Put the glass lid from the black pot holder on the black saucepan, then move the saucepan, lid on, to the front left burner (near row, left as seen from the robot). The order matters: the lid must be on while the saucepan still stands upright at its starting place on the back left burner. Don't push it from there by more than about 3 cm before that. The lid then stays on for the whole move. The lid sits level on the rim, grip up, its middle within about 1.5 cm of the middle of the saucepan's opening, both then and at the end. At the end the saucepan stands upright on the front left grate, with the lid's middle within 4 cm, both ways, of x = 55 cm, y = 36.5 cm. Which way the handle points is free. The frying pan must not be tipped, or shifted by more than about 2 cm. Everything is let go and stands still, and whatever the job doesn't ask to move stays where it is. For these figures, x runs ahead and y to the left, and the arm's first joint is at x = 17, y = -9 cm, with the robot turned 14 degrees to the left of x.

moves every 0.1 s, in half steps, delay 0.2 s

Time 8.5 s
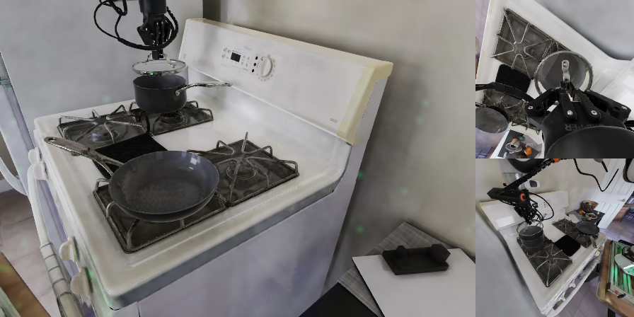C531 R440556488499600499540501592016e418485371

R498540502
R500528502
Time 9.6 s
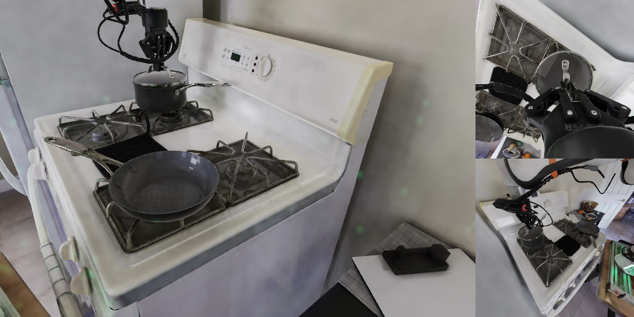C531 R439564489498600499540501591016e419487372

R498504496
R498504496
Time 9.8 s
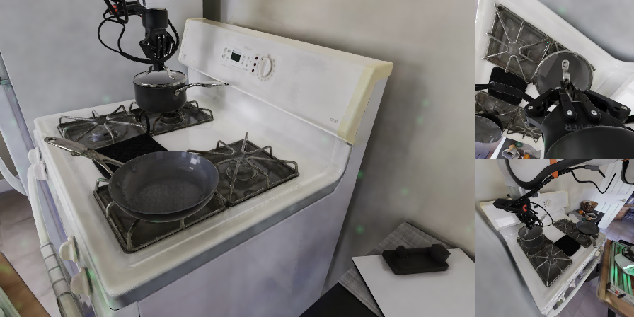C531 R439564489498600500540501591016e419486371

R498504496
R498504496
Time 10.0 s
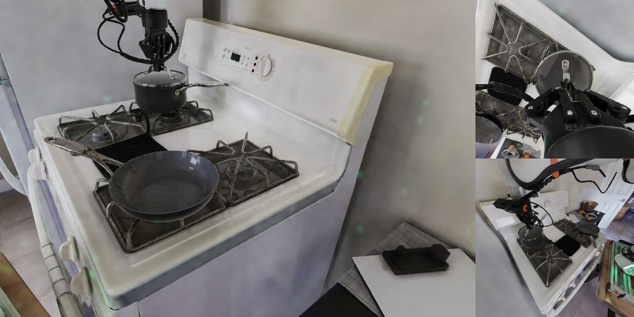C531 R439564489498600501540500592016e419486371

R498504498
R498504498
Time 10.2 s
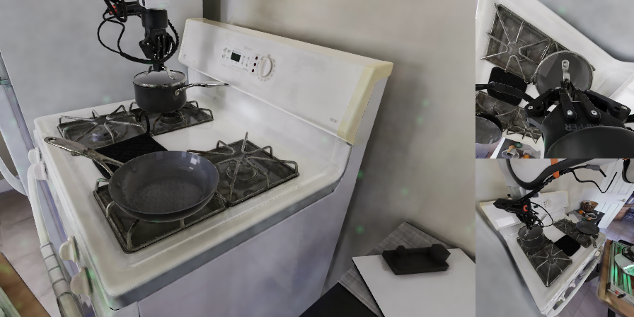C531 R439564489498600501540500592016e419486371

R498504498
R498504498
R498504498
R498504498
R498502498498500500532
R498502498498500500532
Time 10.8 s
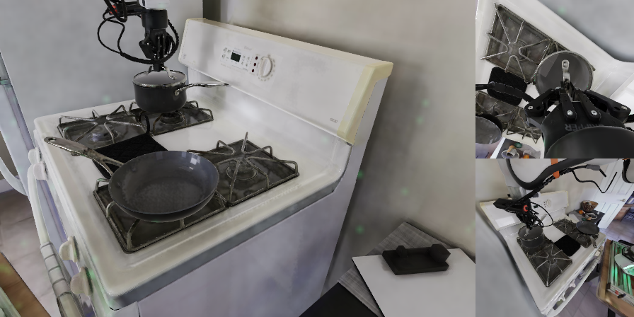C531 R439564489498600501540500592016e419486371

R498488498498500502531
R504468502500500504521
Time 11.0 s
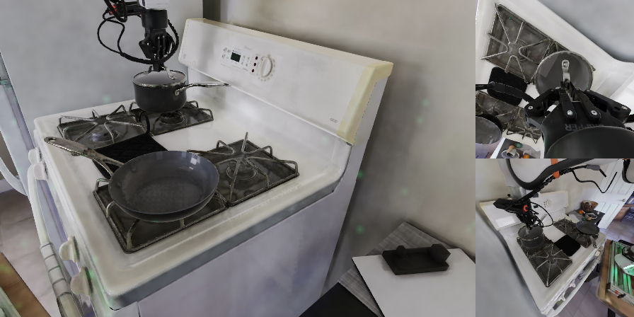C531 R439564489498600501540500592016e419486371

R520440499507500512512
R534418496511500519500
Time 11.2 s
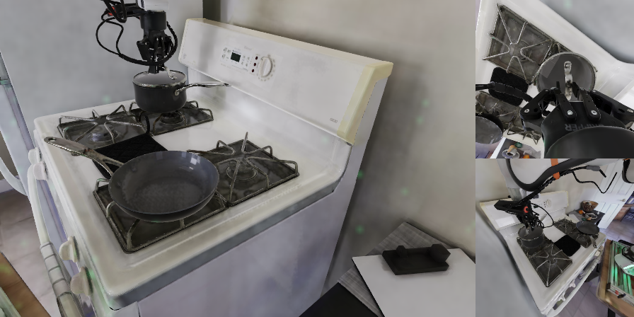C531 R438565488498600500540501592035e419486371

R573424477520498531500
R604440463527496542500
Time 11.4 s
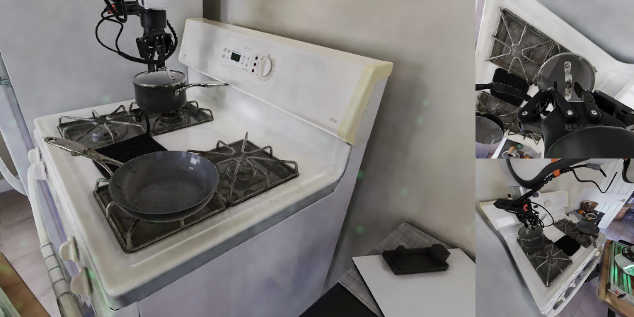C531 R438563488495600500540502592047e420485370

R631464447531496550500
R644482440534496552500
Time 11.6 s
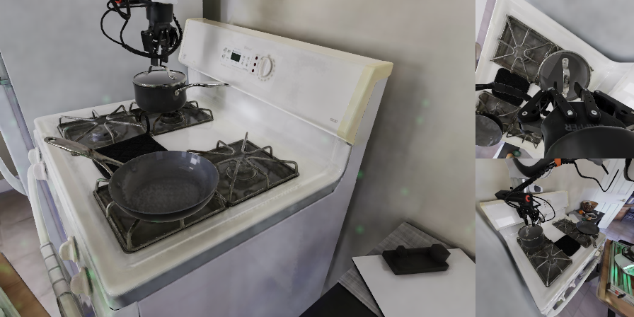C531 R443558487486599505540501592047e423484367

R637496445538496552500
R623502454538496552500
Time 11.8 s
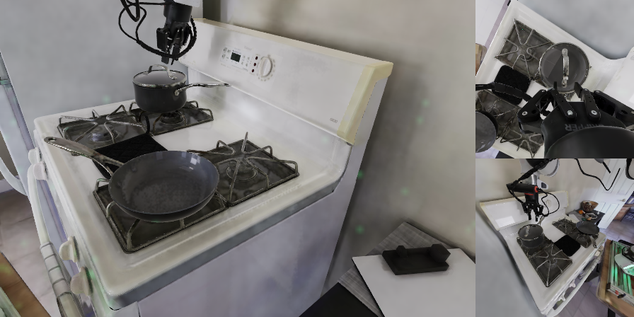C531 R453555482472595511539501592047e430482362

R590518472531496544500
R565532486524496534500
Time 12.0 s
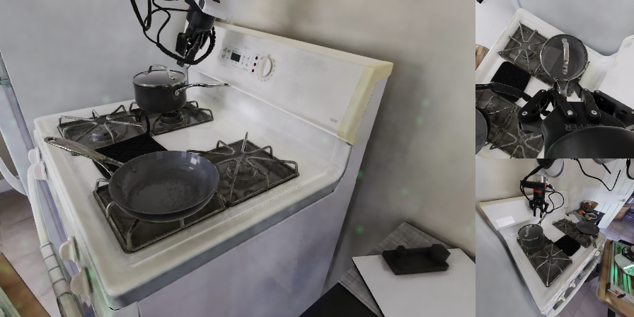C531 R464555476459589519539499592047e437483357

R536532504520496523500
R517526517515496515500
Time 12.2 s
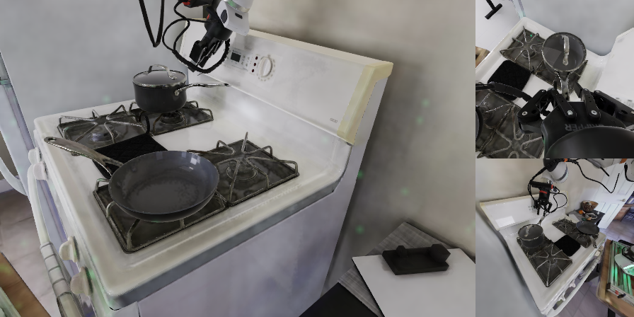C531 R471558472449582525540497592047e443485354

R509508519511498507500
R511494519508498501500
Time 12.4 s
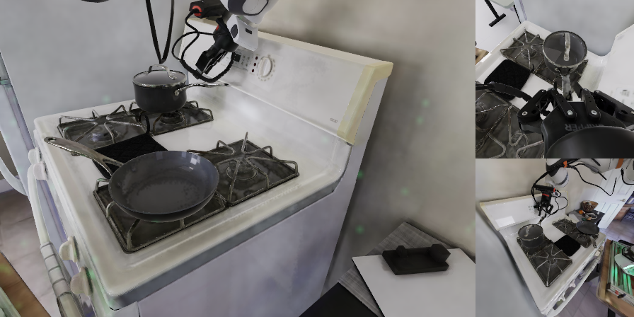C531 R473562471443578527539496592047e446488353

R515486519506500500500
R519484517506500498500
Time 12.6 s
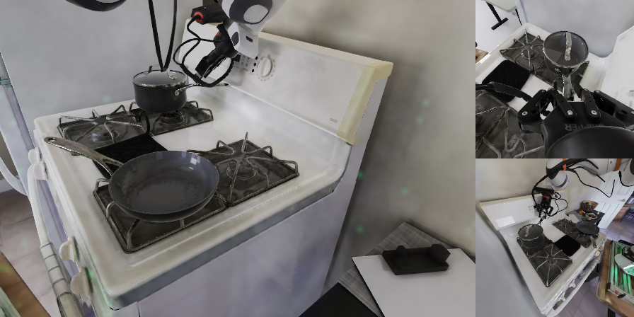C531 R472564471441576528539496592047e447489353

R521486515
R521488513
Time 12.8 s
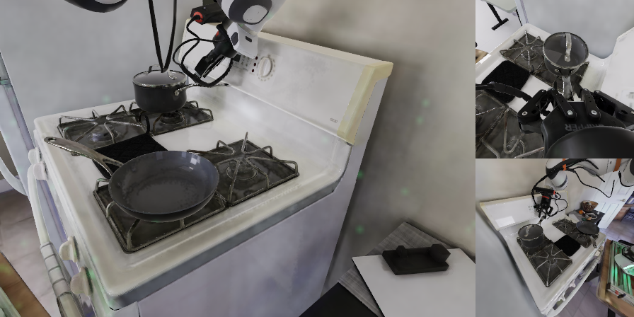C531 R472563471441575528538496592047e447490354

R517492511
R511498507
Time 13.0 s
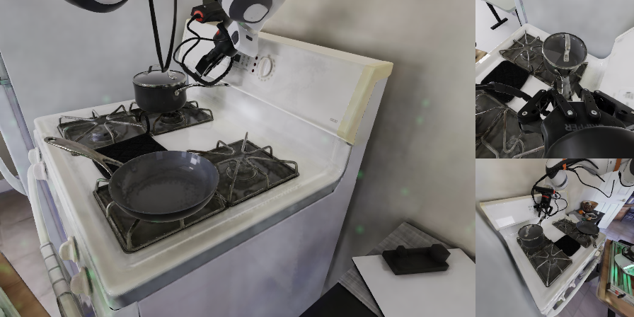C531 R472563472441575528538495592047e447490354

R504500504
hold
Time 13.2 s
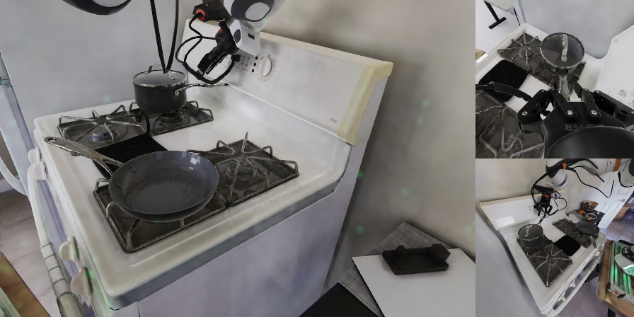C531 R474562473442575530539493592047e448490354

hold
hold
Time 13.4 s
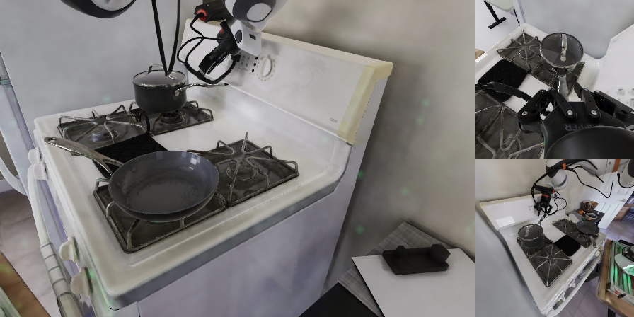C531 R475562473441575530539493592047e448491354

hold
R502500496
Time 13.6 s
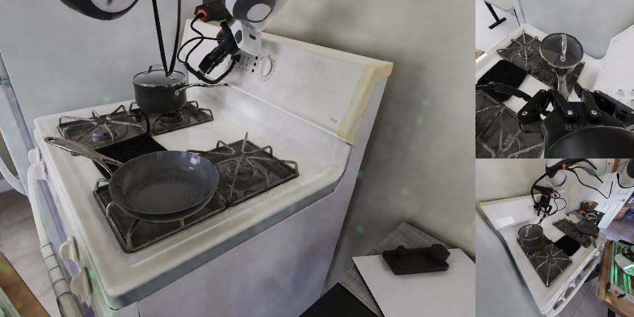C531 R475562473441575530538493592047e448491355

R502500496
hold
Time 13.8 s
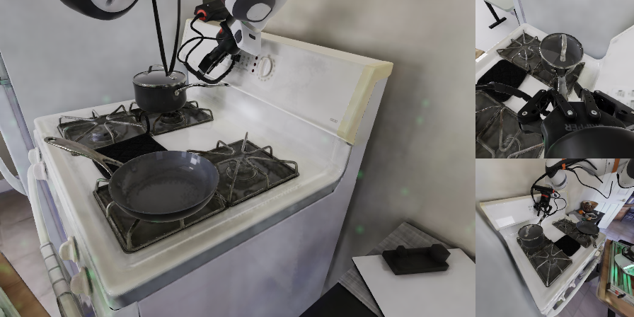C531 R474562474441575530538493592047e448491355

hold
hold
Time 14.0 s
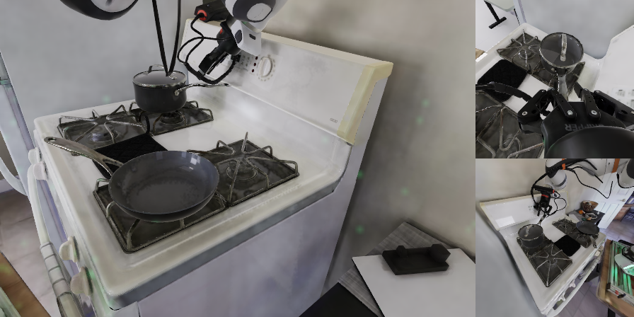C531 R475562473441575530538493592047e448491355

hold
R492512503
R484526505
R473548512
R463570519500502500500
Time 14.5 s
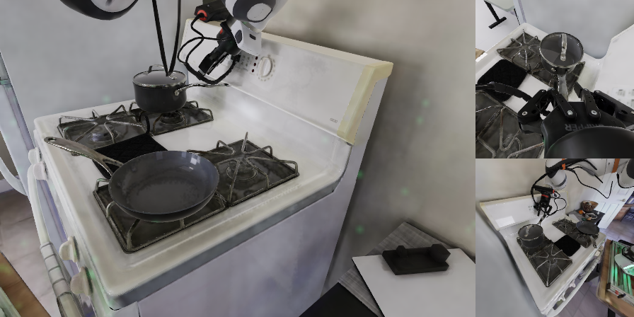C531 R475562473441575530538493592047e448491355

R465576522
R467574522
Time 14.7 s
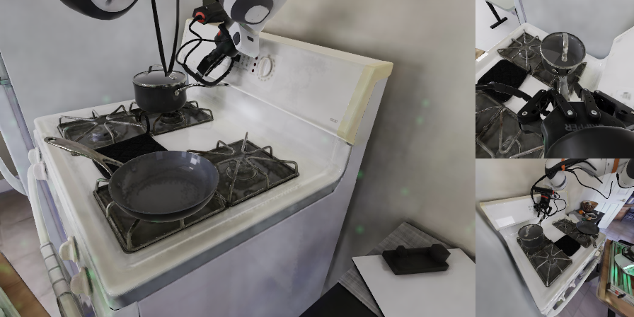C531 R473564474441575529538494593047e448492355

R477554516
R485538511504506498500
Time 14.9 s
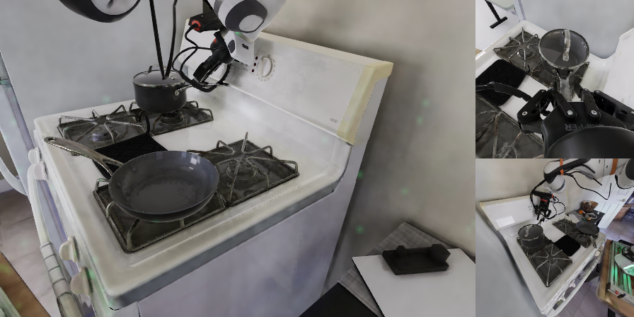C531 R470568475441575528538495593047e448492356

R495522508504506498500
R498512504
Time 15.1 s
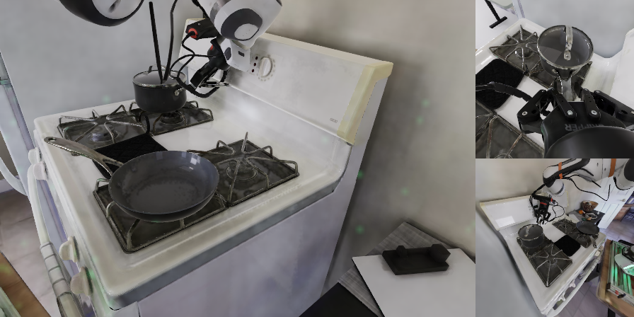C531 R468574476441575528538495593047e447493357

R498508502502504498460
R498506502502502498460
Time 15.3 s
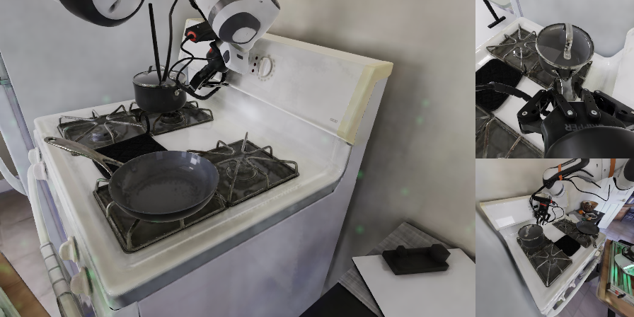C531 R467575477441575529538495592047e447494357

R498506502502502498460
R498506502502502498466
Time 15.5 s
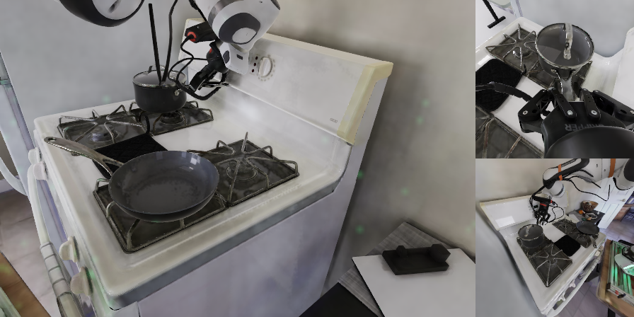C531 R467575477441575529538495592039e447494357

R498506502502502498476
R498506500502502498478
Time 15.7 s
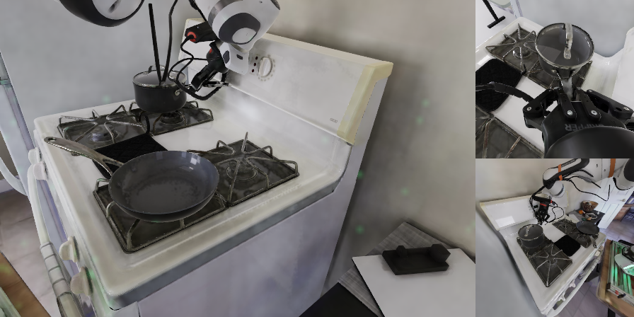C531 R467575477441575529539495592022e447493357

R496506500502502500478
R496506498500502500478
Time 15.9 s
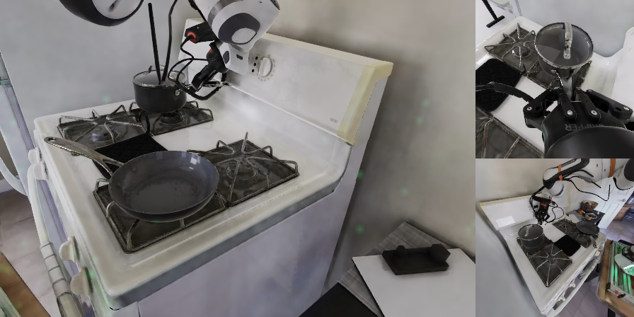C531 R468575477441575530539494592022e447493357

R496500496
R496494496
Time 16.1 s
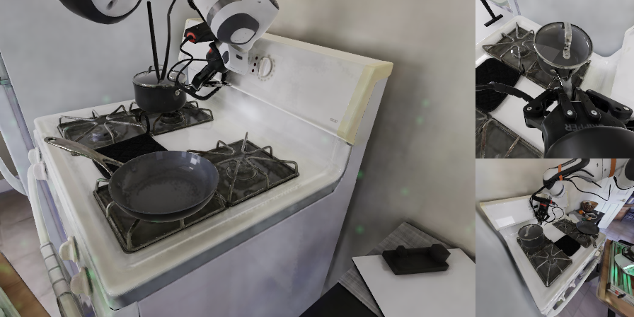C531 R468575478442576531539493592021e447493357

R496480496
R496464496
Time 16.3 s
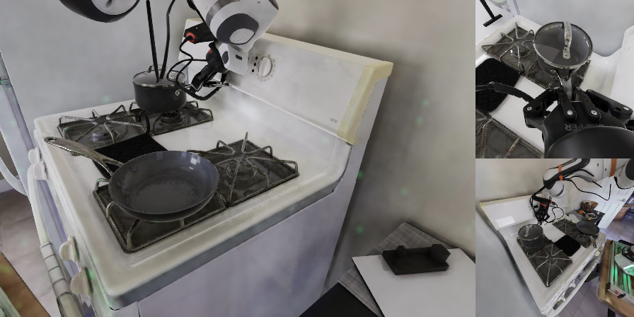C531 R468575478443576531540493591021e447492357

R496450496
R498438496
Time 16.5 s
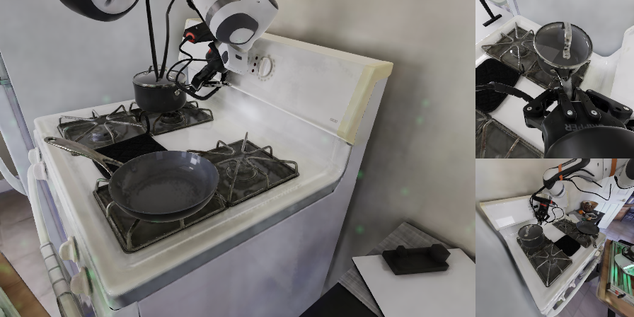C531 R468575478443576531540493591021e447492357

R498436496
R500438496
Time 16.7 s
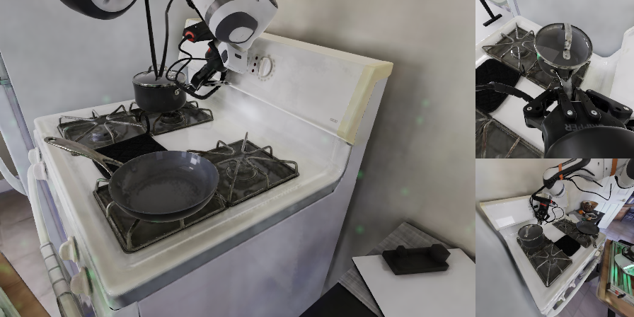C531 R467575478443576531540493591021e447492357

R498442496
R498444498
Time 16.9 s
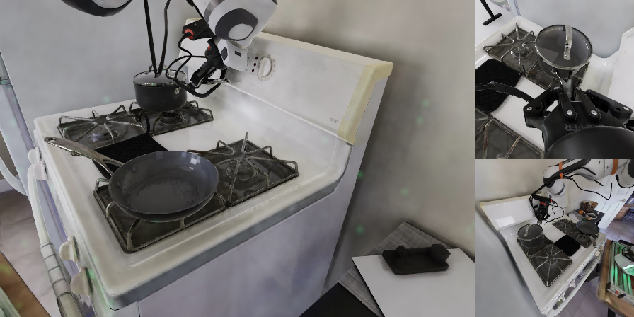C531 R467573478443576531540492591021e446491356

R496444498
R496444498
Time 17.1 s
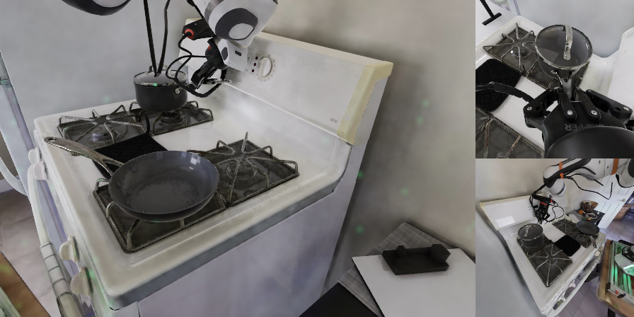C531 R468573477443576531540492591021e446491356

R496444498
R496442498
R496446498
R498458500
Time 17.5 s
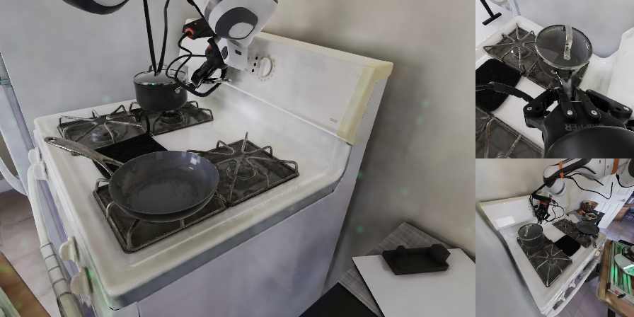C531 R468572477444576531540492591021e446490356

R498478504
R500496506
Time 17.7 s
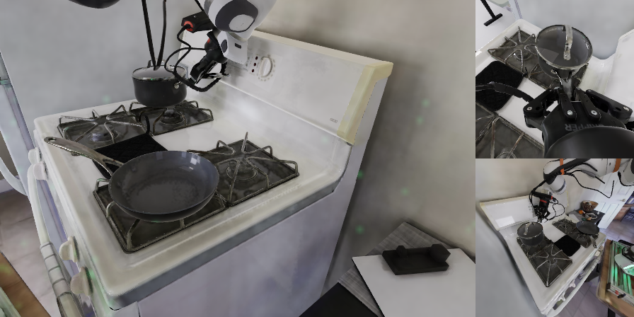C531 R467568477443577530539493592021e445489356

R500506506
R500510506
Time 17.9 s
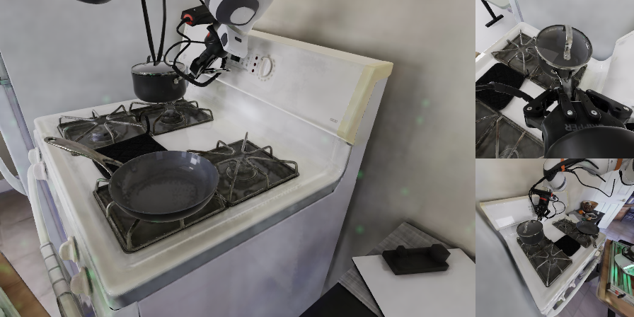C531 R467565476443577530540493592021e445488355

R501508508
R501506508
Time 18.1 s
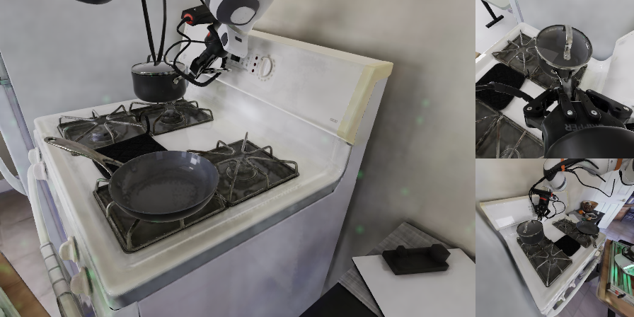C531 R467565476443577530540494592021e445488355

R501502508
R500498506
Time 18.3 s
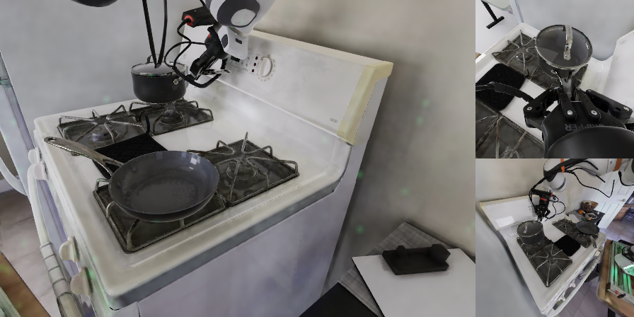C531 R467566476442576530540494592021e445489355

R500496504
hold
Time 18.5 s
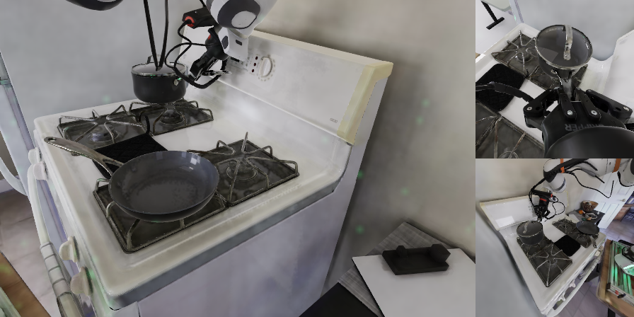C531 R467566477442576530540494592021e446489356

hold
hold
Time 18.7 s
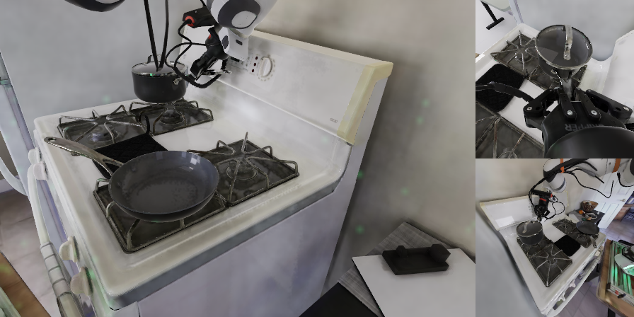C531 R467566477442575531540494591021e446490356

hold
hold
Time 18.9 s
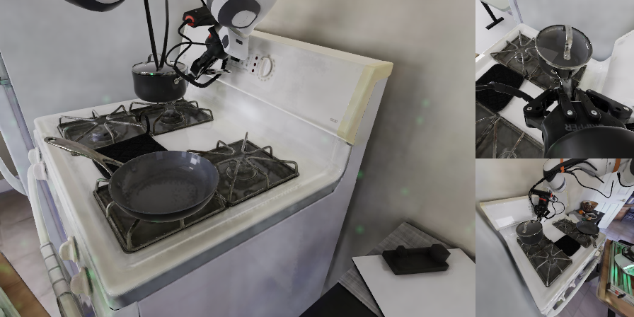C531 R467566477442575531540493591021e446490356

R493502492
R487500487
R466500472
R449498455
R423496431
R406494410
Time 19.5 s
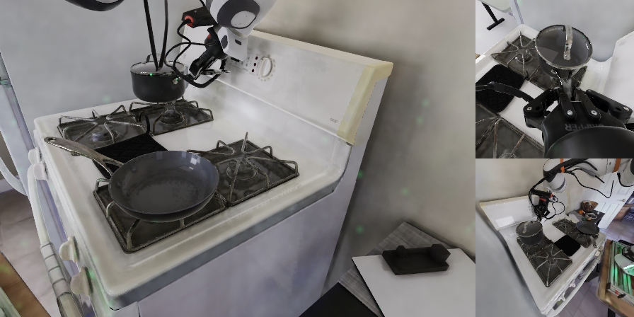C531 R466566477441575530540494592021e446490356

R393494393
R388496377499500492490
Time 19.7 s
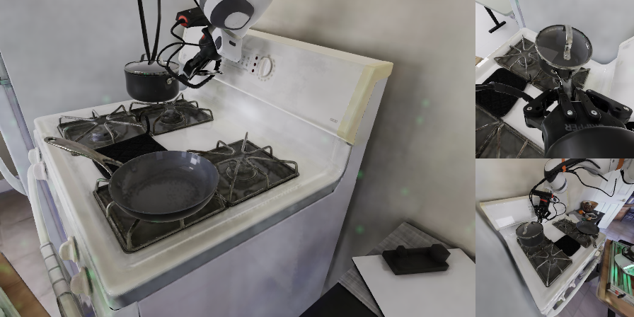C531 R461566475440574531540495591021e444485353

R391500371499500490490
R395504369499502490490
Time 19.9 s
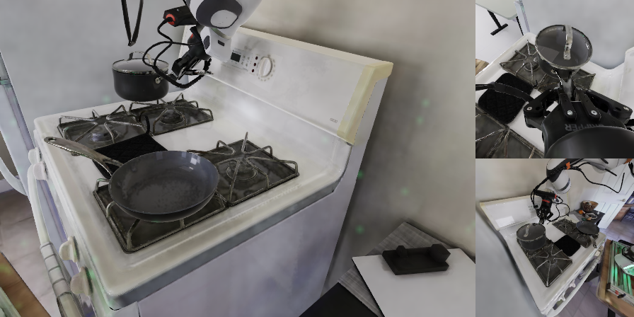C531 R453564470438573531540495592021e440479349

R411508376499502488490
R424510387499504488490
